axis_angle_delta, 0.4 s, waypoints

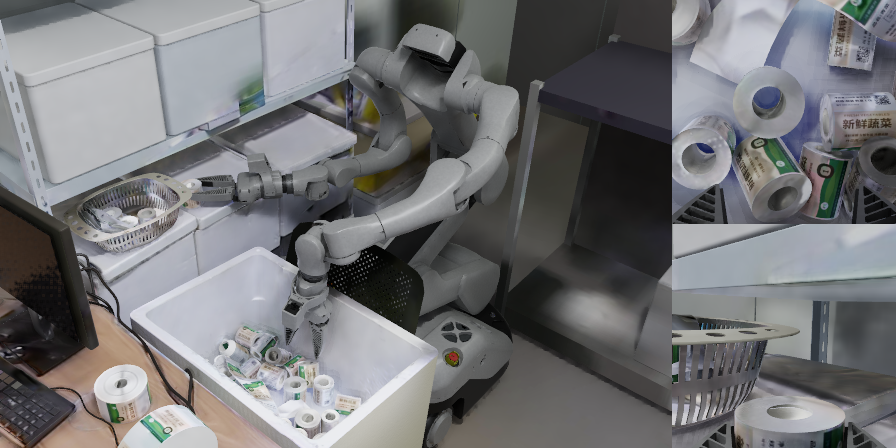R 483 -429 330, 75 -66 -1, -66 -75 3, 59. L 583 79 134, 2 -13 -99, 23 -96 13, 71. Camera 1482 1007 1381, -61 -56 -56, -67 74 0

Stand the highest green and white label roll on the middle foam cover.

right position: 0.1 -0.2 0.1; rotation: 0.44 -0.65 -0.62 0.1; gripper: 8.3
left position: -0.1 -0.7 -0.6; rotation: 0.28 0.33 0.90 2.2; gripper: 7.1
